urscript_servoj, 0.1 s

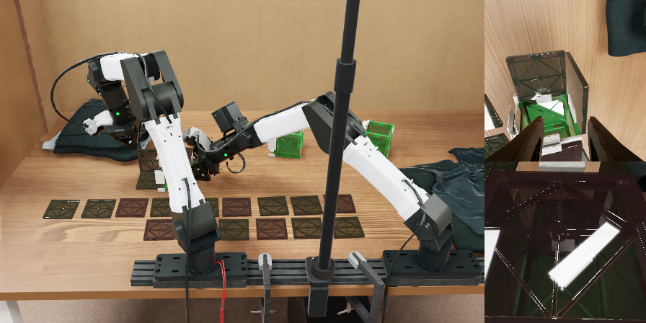R joints 50 152 119 -5 -33 -24, 361 309 45, 1 85 -53, 100 -1 1, 77. L joints 32 119 101 -68 15 -53, 375 442 122, 22 -18 -96, 97 -5 23, 33. Camera -862 171 862, 84 -1 -54, -1 -100 0
servoj([0.8760, 2.6601, 2.0737, -0.0840, -0.5835, -0.4201]) # right
rq_move(40) # right
servoj([0.5648, 2.0725, 1.7684, -1.1813, 0.2670, -0.9337]) # left
rq_move(162) # left

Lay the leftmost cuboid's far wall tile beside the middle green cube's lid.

servoj([0.8791, 2.6588, 2.0716, -0.0851, -0.5860, -0.4206]) # right
rq_move(66) # right
servoj([0.4708, 2.1752, 1.9369, -1.3051, 0.1774, -1.0604]) # left
rq_move(159) # left
